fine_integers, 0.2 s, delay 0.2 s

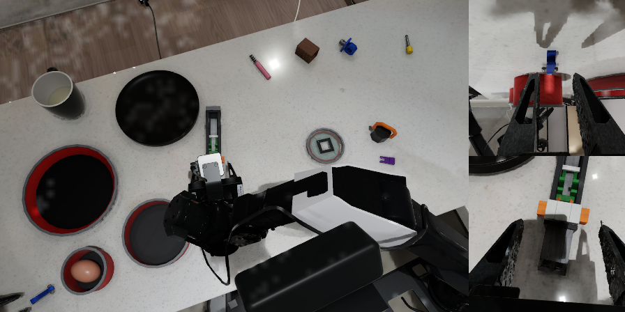R 376 16 57, 78 -21 -58, -27 -96 -2, 63. L 286 465 33, 13 -61 -78, 98 20 0, 27. Camera 186 51 718, 29 -13 -95, -41 -91 0
37624,1559,5736,26794,-3745,13758,6316,28639,46504,3303,16215,19872,-5624,2720

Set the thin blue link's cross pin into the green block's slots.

37618,1556,5723,26792,-3730,13755,6318,28866,44802,1318,16176,19876,-5774,2800
